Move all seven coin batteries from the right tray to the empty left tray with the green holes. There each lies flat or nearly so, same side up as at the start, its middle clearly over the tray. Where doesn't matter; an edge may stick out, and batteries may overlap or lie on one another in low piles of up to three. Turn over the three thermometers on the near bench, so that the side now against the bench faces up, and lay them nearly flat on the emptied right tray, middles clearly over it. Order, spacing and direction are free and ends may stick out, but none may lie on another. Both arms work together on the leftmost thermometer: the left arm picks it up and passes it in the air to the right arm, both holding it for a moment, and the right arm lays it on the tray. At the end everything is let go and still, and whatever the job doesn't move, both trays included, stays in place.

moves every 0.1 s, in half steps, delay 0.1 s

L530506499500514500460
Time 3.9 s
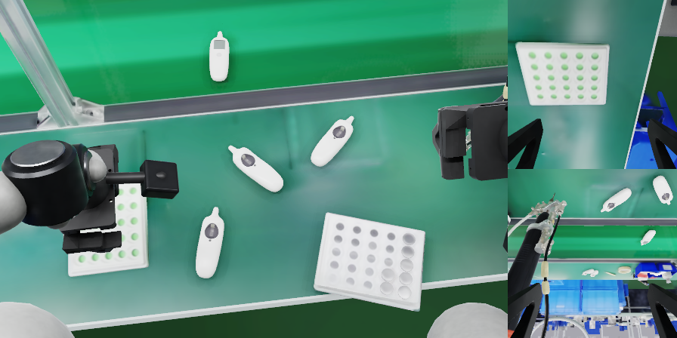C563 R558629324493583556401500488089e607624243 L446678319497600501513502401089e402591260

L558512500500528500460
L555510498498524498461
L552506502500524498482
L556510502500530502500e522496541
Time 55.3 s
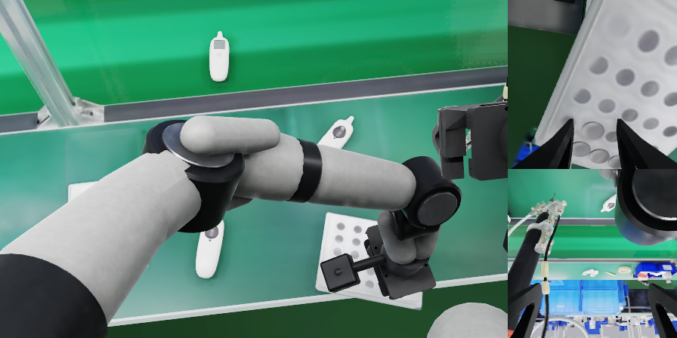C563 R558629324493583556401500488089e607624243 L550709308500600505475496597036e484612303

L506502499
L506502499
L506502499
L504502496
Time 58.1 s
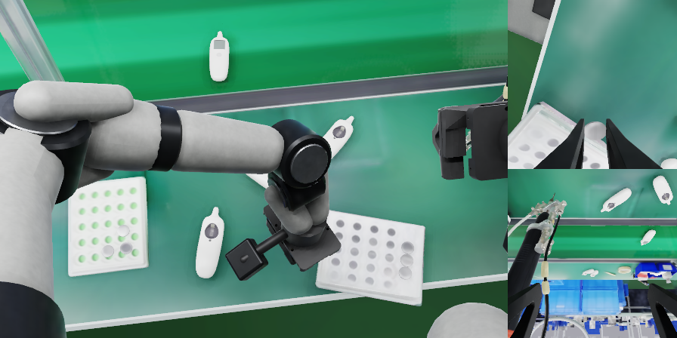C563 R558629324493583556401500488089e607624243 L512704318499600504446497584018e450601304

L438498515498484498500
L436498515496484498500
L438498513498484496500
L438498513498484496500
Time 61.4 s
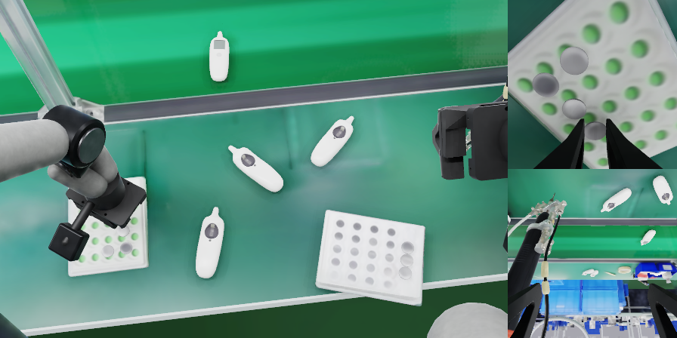C563 R558629324493583556401500488089e607624243 L445713334499600500413499549018e422598289

L512498505
L506498503
hold
hold
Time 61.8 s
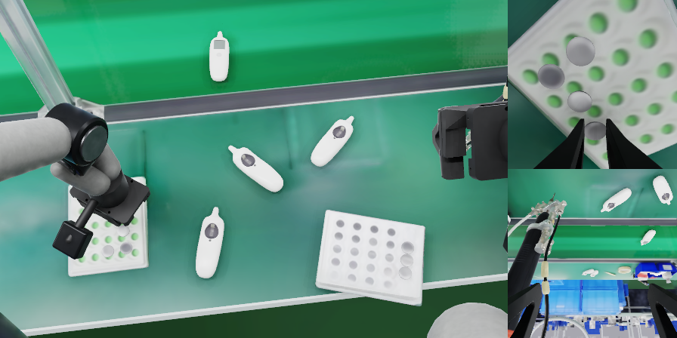C563 R558629324493583556401500488089e607624243 L446713334500600500413500550018e423598290

hold
L500500500500498500520
L500500500500498500520
L498500500502500500512
hold
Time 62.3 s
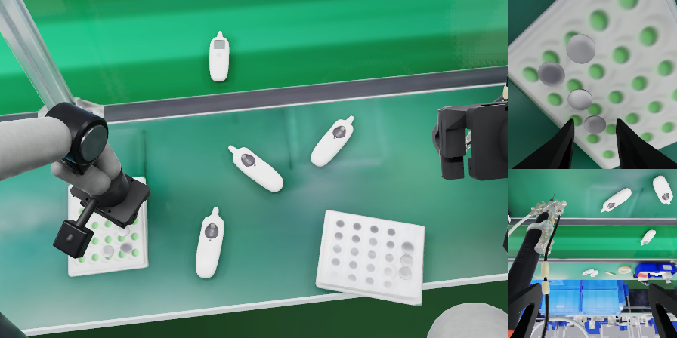C563 R558629324493583556401500488089e607624243 L447713335501600501413500549036e422598289

hold
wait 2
L517464494
L535428490500498500500
L555440492500496500500
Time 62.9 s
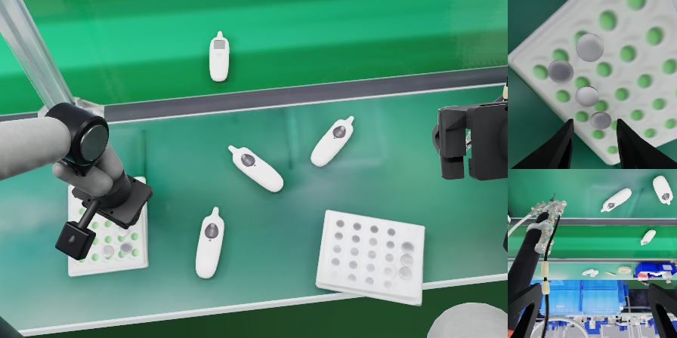C563 R558629324493583556401500488089e607624243 L451707333501600500413501549036e422596289

L559474492502494502500
L567496479500496500500
L575498476498498498500
L575498480500496500500
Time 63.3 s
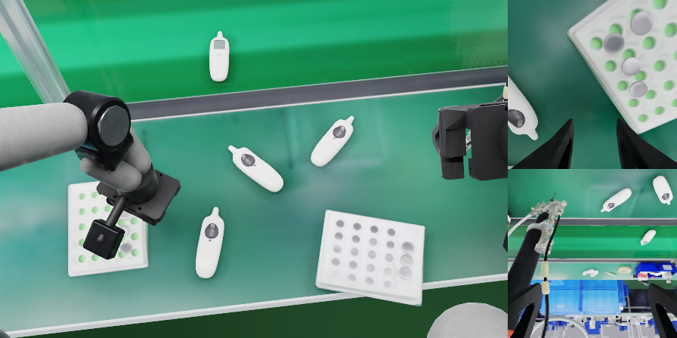C563 R558629324493583556401500488089e607624243 L462703331500600501410500544036e423592289

L572500482500496500500
L577500480500496498500
L575500480
L575502476500496498500
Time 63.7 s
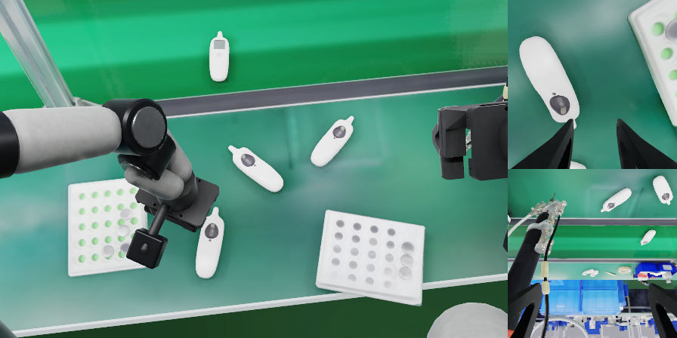C563 R558629324493583556401500488089e607624243 L476702328500600503409499541036e426593292

L575502476
L575502474498496500500
L575502476
L577500476498496498500
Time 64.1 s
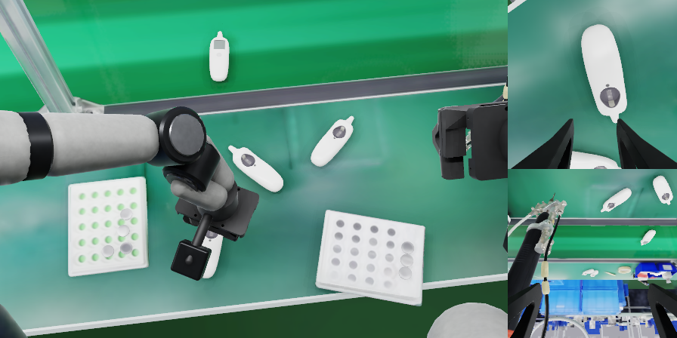C563 R558629324493583556401500488089e607624243 L490702325500600503407498537036e430596295

L577500478
L577498478500496498500
L579498478500496498500
L581496478500496498500
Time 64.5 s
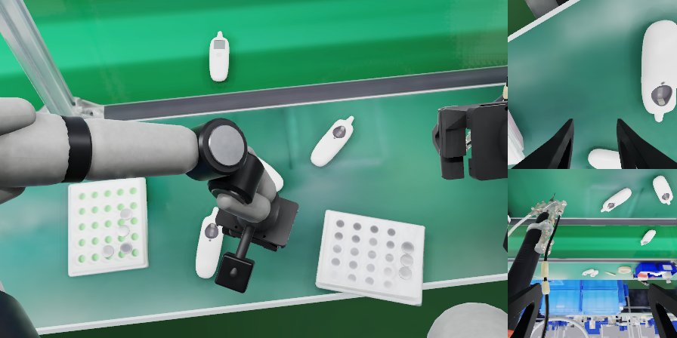C563 R558629324493583556401500488089e607624243 L504703321500600504406498534036e436600299

L579498478500496498500
L579496478500496498500
L579498478500496498500
L577498480500496498500
